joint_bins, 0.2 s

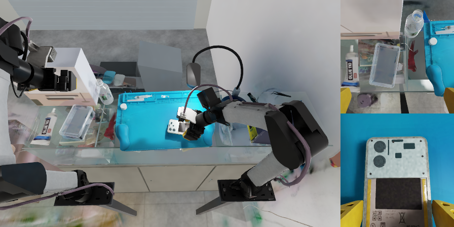R joints 27 93 45 -19 -27 -46, 259 -90 38, 10 57 -82, 98 -19 -1, 69. L joints 12 78 99 -84 7 11, 281 351 306, 47 -1 -88, -1 -100 1, 94. Camera -114 2 762, 52 -3 -85, -2 -100 2

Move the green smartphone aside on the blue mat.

133 121 120 140 144 160 155 128 128 128 128 128 128 255
